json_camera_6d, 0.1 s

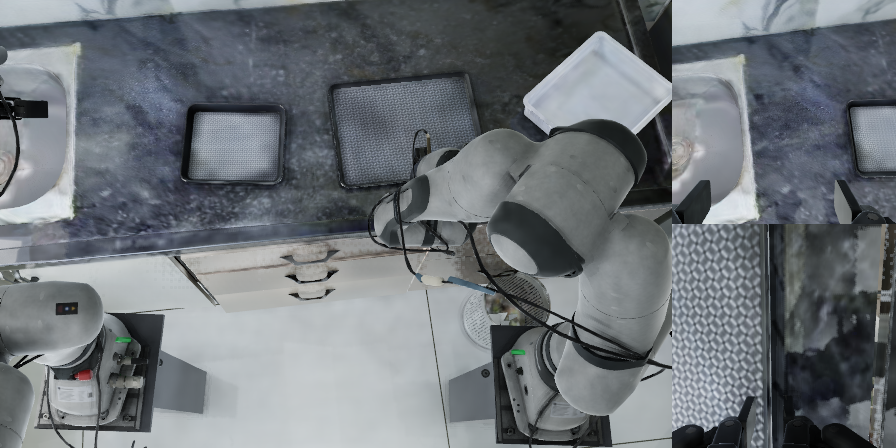R 186 -100 1409, -5 -2 100, 10 99 2, 24. L -534 -195 1030, 2 -18 98, 100 5 -1, 89. Camera 1326, 1 -32 -95
{"right": {"position": [0.186, -0.100, 1.409], "rotation": [0.994, -0.101, 0.047, 0.100, 0.995, 0.024], "gripper": 0.024}, "left": {"position": [-0.534, -0.195, 1.030], "rotation": [0.051, -0.982, -0.184, 0.999, 0.053, -0.008], "gripper": 0.089}}

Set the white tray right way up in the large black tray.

{"right": {"position": [0.186, -0.100, 1.406], "rotation": [0.994, -0.100, 0.046, 0.099, 0.995, 0.025], "gripper": 0.024}, "left": {"position": [-0.534, -0.195, 1.030], "rotation": [0.051, -0.982, -0.184, 0.999, 0.053, -0.008], "gripper": 0.089}}
